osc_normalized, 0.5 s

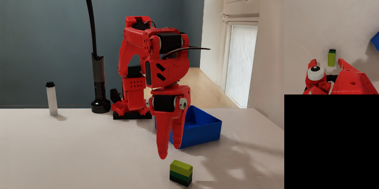R 260 68 60, 15 6 -99, -82 56 -9, 41. Camera 584 13 242, -95 2 -30, 3 100 -1

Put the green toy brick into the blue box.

[0.045, 0.027, -0.031, -0.008, 0.092, -0.106, 0.30]
